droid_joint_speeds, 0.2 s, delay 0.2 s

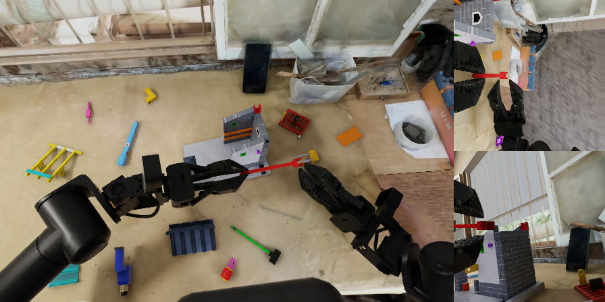R joints -20 -96 75 -139 -153 -9 50, 348 -177 157, 75 65 10, -3 18 -98, 26. L joints -14 55 -26 -138 51 26 -27, 341 -33 186, 19 -97 -18, -98 -19 -1, 7. Camera 164 16 718, 40 -3 -91, -7 -100 0

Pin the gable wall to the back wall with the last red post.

[0.00, 0.02, 0.00, -0.04, -0.02, -0.08, -0.03, 1.00, 0.00, 0.00, 0.00, 0.00, 0.00, 0.00, 0.00, 1.00]
